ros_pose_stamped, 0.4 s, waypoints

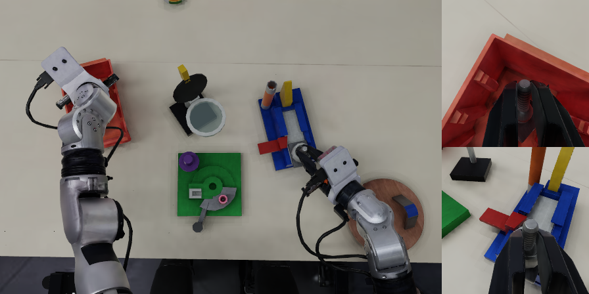R 310 -116 72, 70 57 -42, 63 -78 -1, 11. L 443 303 62, 55 38 -74, 66 -74 11, 11. Camera 146 33 851, 21 0 -98, 2 -100 0
right_pose: {position: {x: 0.3103, y: -0.1164, z: 0.0722}, orientation: {x: -0.796, y: -0.276, z: -0.506, w: 0.184}}
right_gripper: {position: 0.0108}
left_pose: {position: {x: 0.4429, y: 0.3032, z: 0.0620}, orientation: {x: -0.864, y: -0.351, z: -0.350, w: 0.080}}
left_gripper: {position: 0.0111}

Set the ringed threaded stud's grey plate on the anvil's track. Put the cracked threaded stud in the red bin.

right_pose: {position: {x: 0.3107, y: -0.1143, z: 0.0712}, orientation: {x: -0.797, y: -0.275, z: -0.505, w: 0.184}}
right_gripper: {position: 0.0000}
left_pose: {position: {x: 0.4423, y: 0.3016, z: 0.0515}, orientation: {x: -0.866, y: -0.349, z: -0.348, w: 0.081}}
left_gripper: {position: 0.0000}
